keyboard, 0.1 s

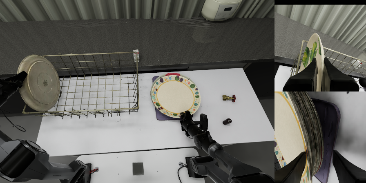R 261 812 257, -10 72 68, 11 69 -71, 47. L -519 530 367, 19 26 95, 90 -44 -6, 12. Camera 865, 0 88 47, 100 0 0

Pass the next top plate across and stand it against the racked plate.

R> r4 w2 i2 x22 L> a5 f1 z4
